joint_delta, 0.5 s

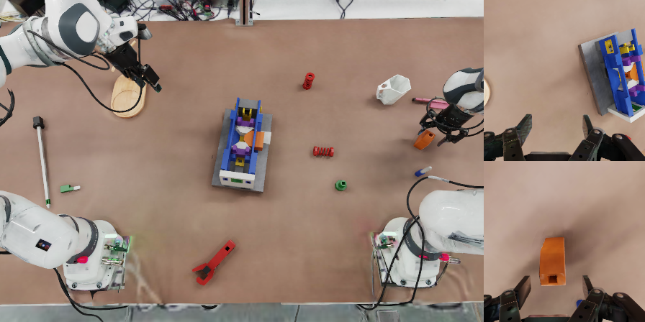R joints -20 7 -4 -147 5 139 9, 351 -674 65, -22 14 -97, -60 -80 2, 69. L joints -27 -7 9 -130 -23 120 23, 444 308 270, -12 -33 -94, -45 -82 35, 70. Camera -86 22 1039, 34 0 -94, -1 -100 0

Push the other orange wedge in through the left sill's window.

R498518506494516522485495 L500500500500500500500501
